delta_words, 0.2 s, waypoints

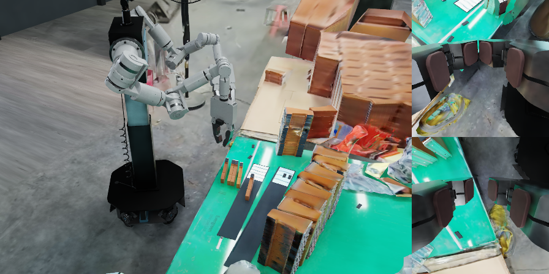R 96 1215 1717, 0 100 -1, -74 0 67, 36. L 131 1117 1934, 16 75 -64, -95 -7 -32, 13. Base. Camera 1313, 0 56 83, 100 0 0

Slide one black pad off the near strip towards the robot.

R near 1 tipaway 0 L left 1 tipaway 0 open 1 B528493511
